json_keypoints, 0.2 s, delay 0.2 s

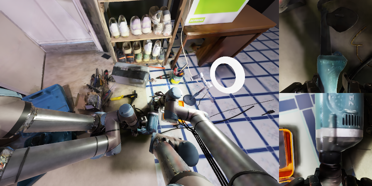R 318 -134 58, 5 20 -98, 20 96 21, 41. L 108 31 51, -30 -21 -93, 95 -19 -26, 51. Camera 77 -3 770, 47 5 -88, 5 -100 -3
{"right": {"points": [311.8, -158.1, 175.8, 311.6, -163.6, 52.0, 323.8, -104.7, 64.7]}, "left": {"points": [143.2, 55.5, 162.6, 141.1, 23.9, 41.5, 74.1, 37.6, 59.8]}}

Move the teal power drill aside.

{"right": {"points": [310.7, -158.1, 160.8, 307.0, -174.3, 34.4, 324.3, -92.3, 52.5]}, "left": {"points": [142.1, 57.2, 148.1, 150.7, 24.3, 23.8, 62.1, 42.2, 48.3]}}
